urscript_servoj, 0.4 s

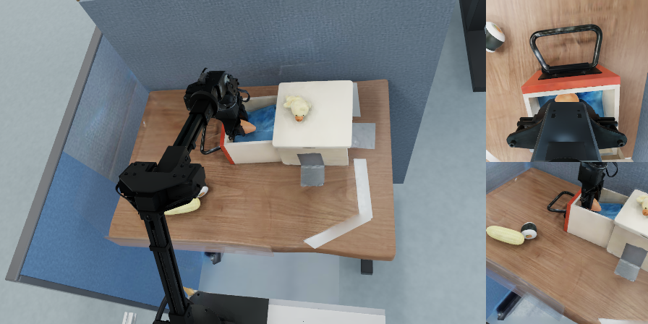R joints 1 33 -14 1 68 -89, 414 3 79, 1 0 -100, 100 -1 1, 30. Camera 12 -249 767, 40 29 -87, 17 -96 -24
servoj([0.0256, 0.5809, -0.2456, 0.0175, 1.1831, -1.5502])
rq_move(120)

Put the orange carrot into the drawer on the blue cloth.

servoj([0.0303, 0.6021, -0.2499, 0.0186, 1.1739, -1.5456])
rq_move(52)
